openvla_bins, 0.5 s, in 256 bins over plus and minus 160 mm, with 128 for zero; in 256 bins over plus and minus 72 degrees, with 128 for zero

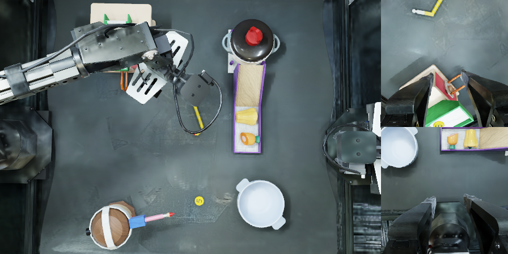R 293 42 601, -35 6 94, 0 -100 7, 36. L -66 -107 690, 3 13 99, -57 82 -9, 38. Camera 854, 1 -6 -100

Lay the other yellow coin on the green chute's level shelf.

128 128 128 128 128 128 148 171 222 155 121 135 170 159
